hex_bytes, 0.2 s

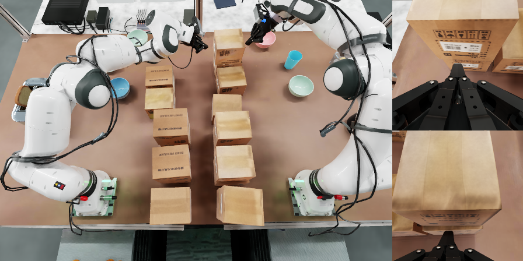R 269 820 817, -50 87 -4, -7 0 100, 0. L 38 826 799, 66 71 24, 19 15 -97, 1. Camera 1025, -1 93 36, 100 1 0

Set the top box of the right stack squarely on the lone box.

87583D84A7E17E280DFFF8917D28B07F57ED7D8FFE
